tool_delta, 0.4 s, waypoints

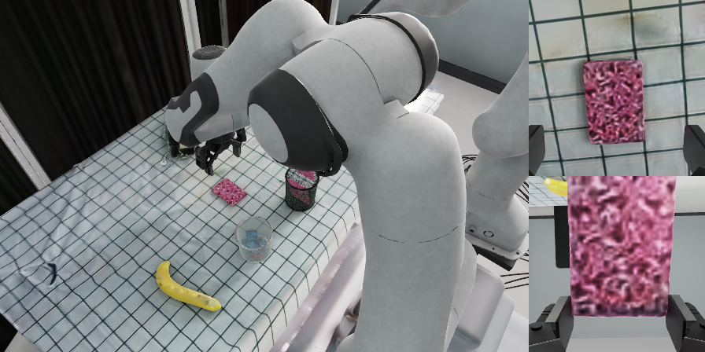R 95 687 648, -62 19 -76, 78 -1 -63, 55. L -111 765 683, 0 100 0, 71 0 70, 85. Camera 880, 0 77 64, 100 1 0

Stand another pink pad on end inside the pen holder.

R518495504500503499460 L498500500500500500499
